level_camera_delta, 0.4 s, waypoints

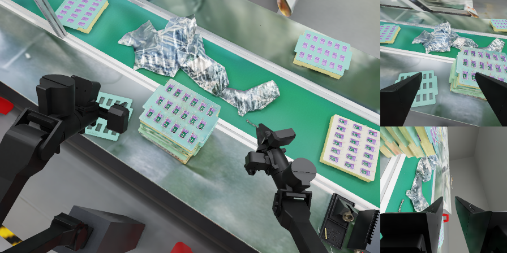R 222 668 273, -26 15 95, 10 -98 18, 19. L -205 566 310, 29 63 72, 93 -2 -36, 86. Camera 855, 2 92 39, 100 -2 0

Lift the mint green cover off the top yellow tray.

R388485479519472493501 L500500500500500500500
